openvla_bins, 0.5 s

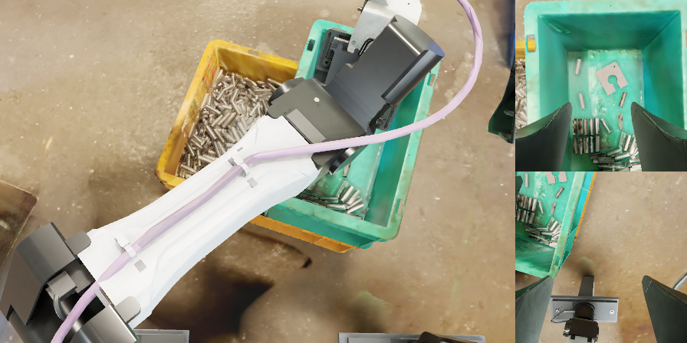R 287 -53 424, 0 -20 98, 100 -1 0, 87. L 135 -116 585, 29 -51 81, 94 33 -13, 58. Camera 907, -1 -27 -96

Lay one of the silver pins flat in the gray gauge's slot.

128 128 128 128 128 128 255 157 163 196 95 152 194 61
